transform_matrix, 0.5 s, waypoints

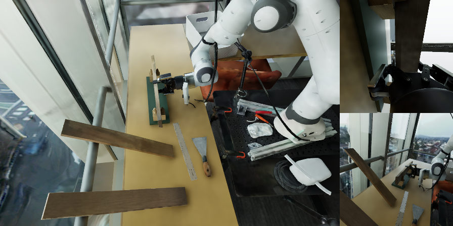R 672 -222 96, 98 15 -14, 14 2 99, 73. Camera 569 499 827, 2 -60 -80, -100 -3 0
matrix: -0.151 0.136 0.979 0.672 0.988 0.022 0.150 -0.222 -0.001 0.991 -0.137 0.096; gripper: 0.073

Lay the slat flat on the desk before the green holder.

matrix: -0.158 0.073 0.985 0.672 0.987 0.019 0.157 -0.221 -0.008 0.997 -0.075 0.122; gripper: 0.033
